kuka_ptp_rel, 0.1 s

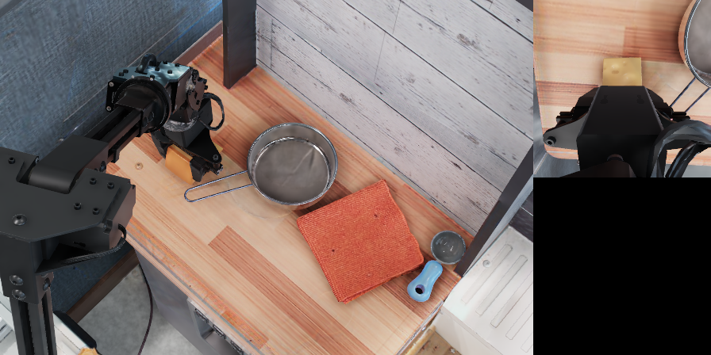R joints 28 23 18 0 47 23, 292 157 23, -1 -1 -100, 9 -100 0, 37. Camera 60 -185 854, 30 29 -91, 69 -73 0

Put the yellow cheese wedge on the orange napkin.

PTP_REL {A1 0.00, A2 -0.41, A3 -0.32, A4 0.00, A5 0.57, A6 -0.02}
GRIP(27.8)
